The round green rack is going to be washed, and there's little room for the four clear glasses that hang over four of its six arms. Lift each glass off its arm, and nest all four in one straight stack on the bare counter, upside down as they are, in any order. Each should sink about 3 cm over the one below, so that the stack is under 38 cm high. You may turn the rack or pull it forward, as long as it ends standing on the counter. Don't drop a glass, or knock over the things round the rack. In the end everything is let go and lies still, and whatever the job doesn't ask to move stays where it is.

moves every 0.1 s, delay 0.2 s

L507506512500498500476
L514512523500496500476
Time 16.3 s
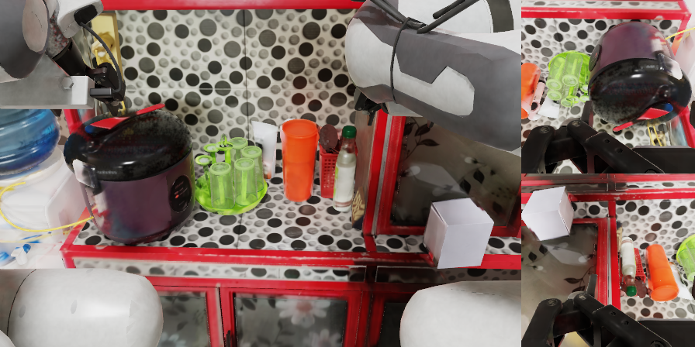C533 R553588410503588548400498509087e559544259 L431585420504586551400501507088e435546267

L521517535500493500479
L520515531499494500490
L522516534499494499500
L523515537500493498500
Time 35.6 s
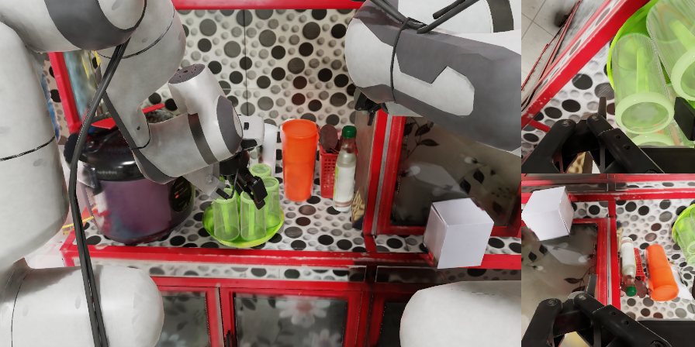C533 R553588410503588548400498509087e559544259 L494658459529593522439501579064e447525362

L501502501500499500460
L501501500500500499460
L501499500500500499460
L501498500500500499460
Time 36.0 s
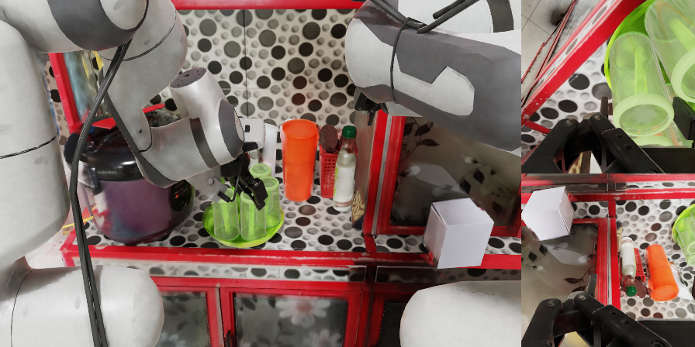C533 R553588410503588548400498509087e559544259 L494659459529593523438500579057e447526363

L501498500500500499460
L501498500500500499460
L500498501
L499498501
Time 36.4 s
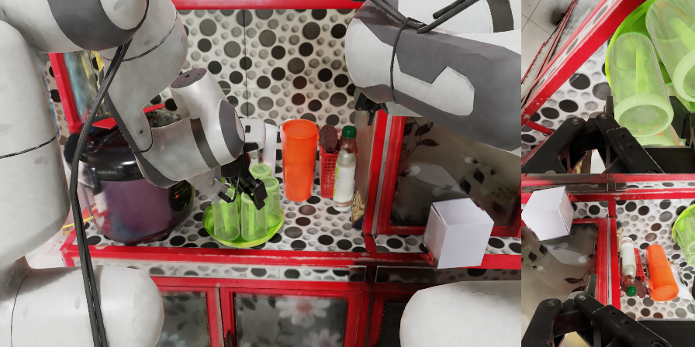C533 R553588410503588548400498509087e559544259 L495659459529593523438500579053e447526363

L498498501
L499499501
L499482501
L500466500
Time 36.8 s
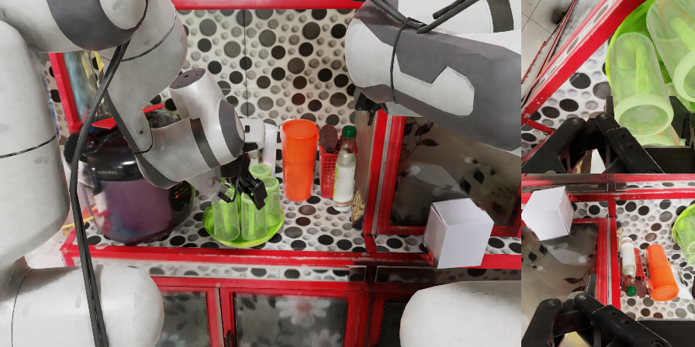C533 R553588410503588548400498509087e559544259 L495659459530593523438501579053e446526363

L500450499
L500440497
L499434495
L497434494
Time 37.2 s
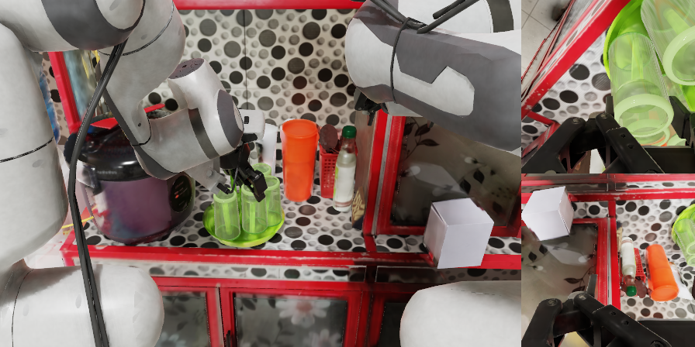C533 R553588410503588548400498509087e559544259 L495652461531592523439500579053e447524359

L496436494498498502490
L494438493498498502490
L494441493498497503490
L494442492498497503490
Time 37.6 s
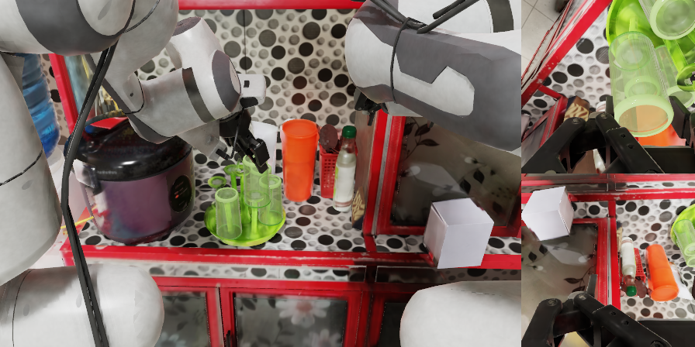C533 R553588410503588548400498509087e559544259 L497634461532592524440500580053e447520347

L508461490497493503490
L522479488497490503490
L523494488497491503490
L529509487497490502490
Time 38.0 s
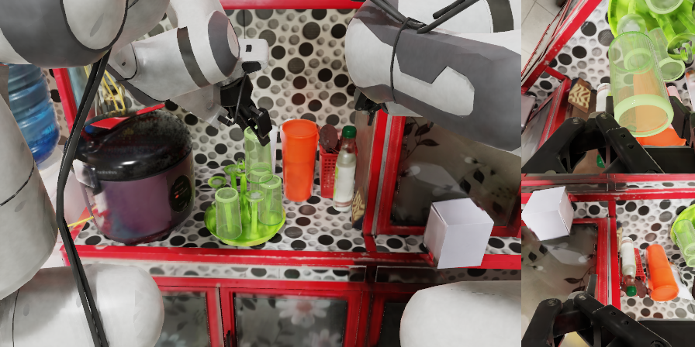C533 R553588410503588548400498509087e559544259 L499619460531591525438500578053e448519338

L530517490498489502490
L529522494500489502490
L532528495500489502490
L533531496500488501490
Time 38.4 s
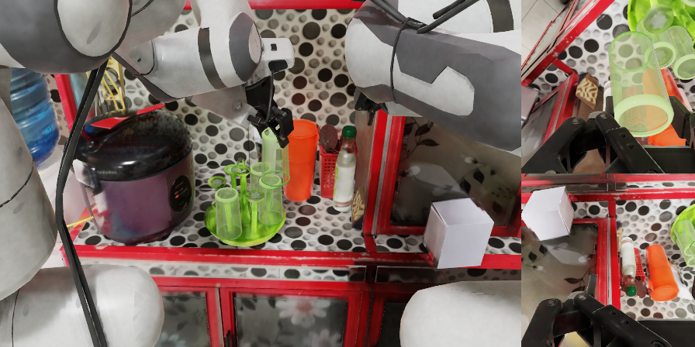C533 R553588410503588548400498509087e559544259 L507619457529592525433501574053e449519337

L532529497500488501490
L530532502501487500490
L528535507501486500490
L526536510501486500490
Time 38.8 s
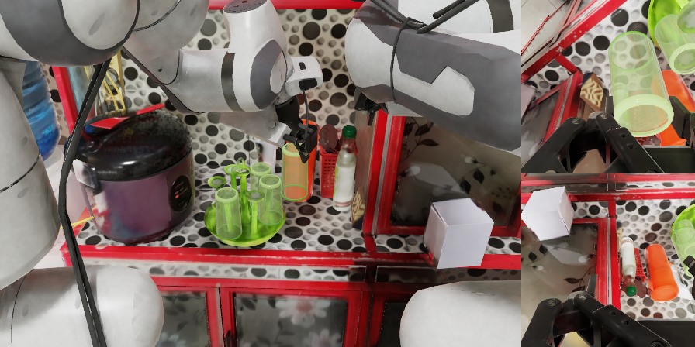C533 R553588410503588548400498509087e559544259 L518628454525593527425501566053e451520344

L524539516500485499490
L521540523500485499490
L518541528500484499490
L515543528501486499490
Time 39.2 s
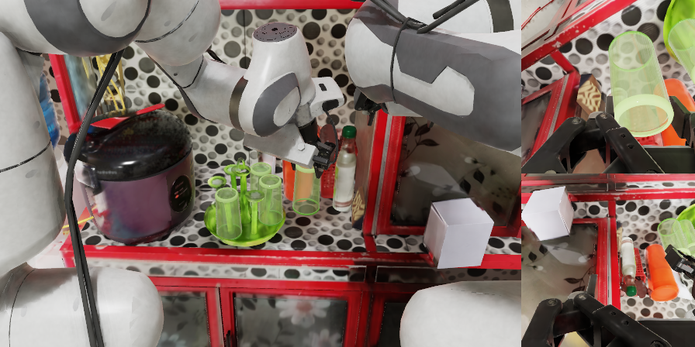C533 R553588410503588548400498509087e559544259 L525639456520593530417500556053e451523355

L514542524501489499490
L512538519501491499490
L509530515501493500490
L507524512502495500490
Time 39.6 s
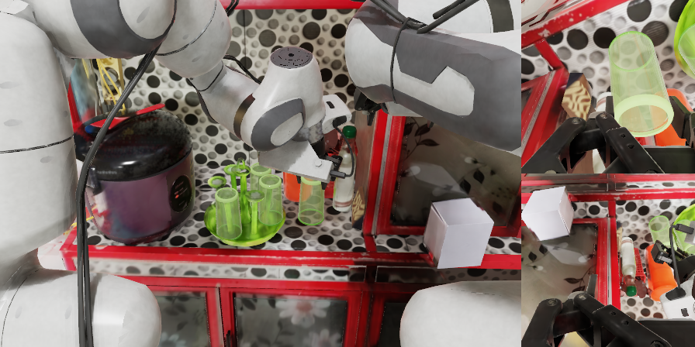C533 R553588410503588548400498509087e559544259 L528651461517593532411501545053e454529367

L505519509502497500490
L503516506503498500490
L502514505
L501509504
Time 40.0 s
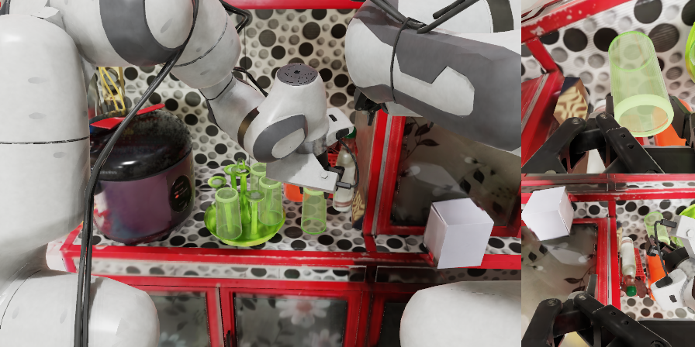C533 R553588410503588548400498509087e559544259 L530658464516593532409502542053e457533373

L502508503
L502508503
L502509503
L502509503
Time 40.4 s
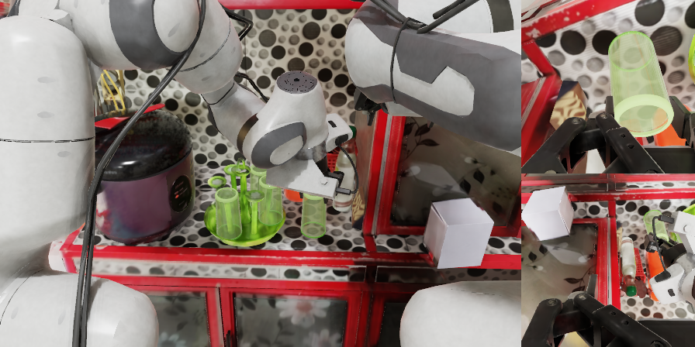C533 R553588410503588548400498509087e559544259 L530661464516593532409502542053e458535375

L502509503
L502506503
L501504503
L501502502
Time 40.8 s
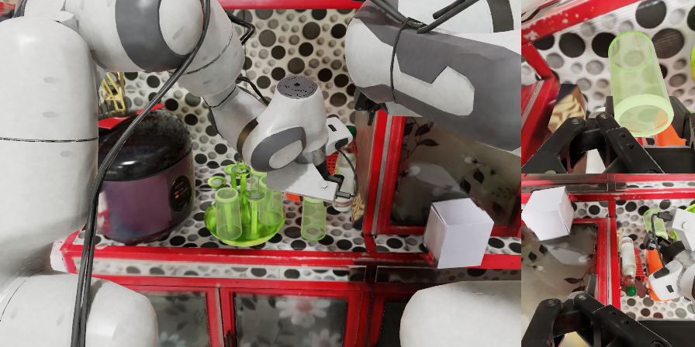C533 R553588410503588548400498509087e559544259 L530663464516593532409502542053e459536376

L501501502
L501501502
L501501502
L501501501
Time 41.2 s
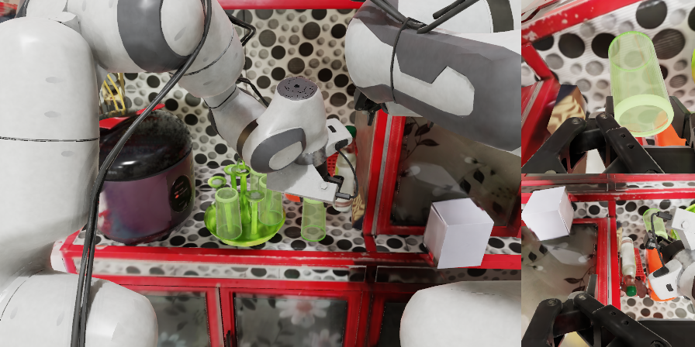C533 R553588410503588548400498509087e559544259 L530664464516593532409501542053e459536376

hold
hold
hold
hold
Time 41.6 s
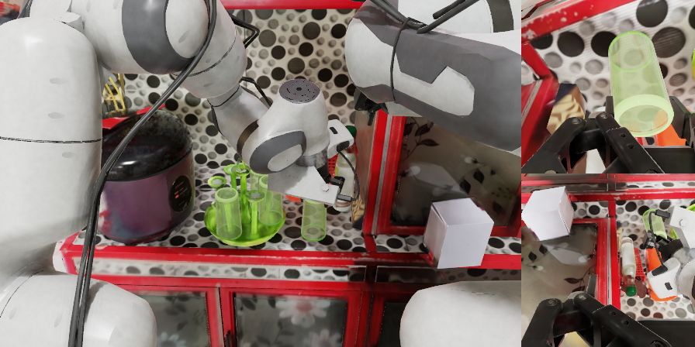C533 R553588410503588548400498509087e559544259 L530664465516593534409500541053e460536376

hold
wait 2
L500500500500500500522
L500500500500500500522
L500500500500500500522
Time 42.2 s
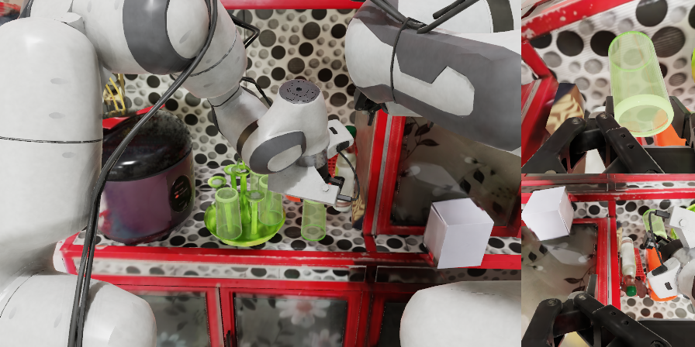C533 R553588410503588548400498509087e559544259 L530664465516593534409500541053e460536376

L500501499499500500514
L499502498499500501505
L499503498
L499503498
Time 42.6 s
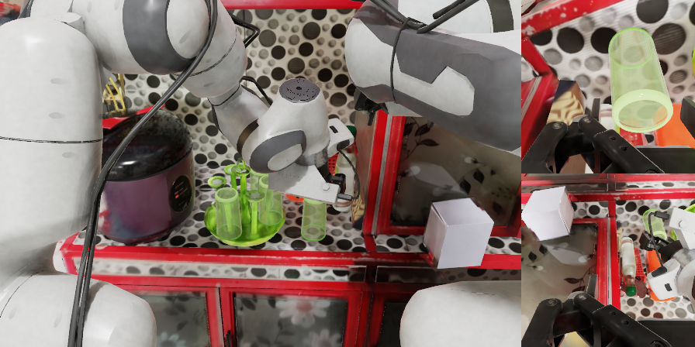C533 R553588410503588548400498509087e559544259 L530664465516592535409500541074e460536376

L499502498
L499502498
hold
hold
hold
